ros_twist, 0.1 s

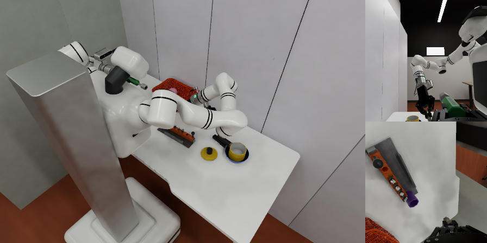R 262 -49 216, -23 69 -68, -84 20 49, 12. L 218 195 325, 0 -99 11, -100 0 -1, 28. Camera -392 -618 1027, 55 43 -72, 62 -79 0

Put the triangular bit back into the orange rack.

right_twist: {linear: {x: 0.034, y: -0.033, z: -0.080}, angular: {x: -0.55, y: -0.34, z: 0.33}}
right_gripper: {position: 0.000}
left_twist: {linear: {x: 0.000, y: 0.000, z: 0.000}, angular: {x: 0.00, y: 0.00, z: 0.00}}
left_gripper: {position: 0.001}
